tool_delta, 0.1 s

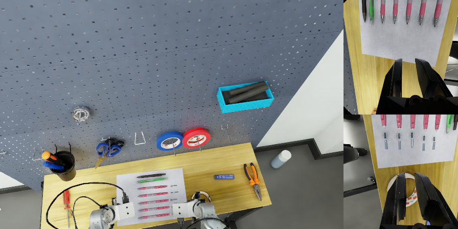R 77 1053 181, -28 91 29, -8 -33 94, 13. L -190 1047 162, 20 92 32, 21 28 -94, 19. Camera 1132, 1 87 49, 100 -1 0

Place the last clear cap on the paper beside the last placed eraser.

R499505497499501500501 L500500500500500500501
